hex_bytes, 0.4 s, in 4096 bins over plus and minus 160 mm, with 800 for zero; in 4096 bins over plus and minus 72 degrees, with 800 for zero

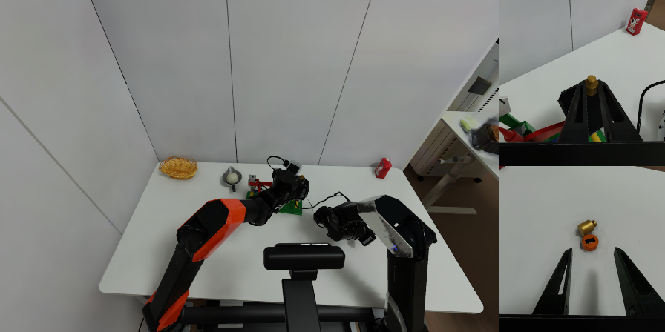R 431 723 400, 86 40 31, 34 2 -94, 40. L 179 593 518, 62 25 74, 77 -1 -64, 13. Camera 773, 0 71 70, 100 1 0

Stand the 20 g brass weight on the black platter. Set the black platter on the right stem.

7EC7F28288047F98058E67A27FC80B7FE8057FFFFF
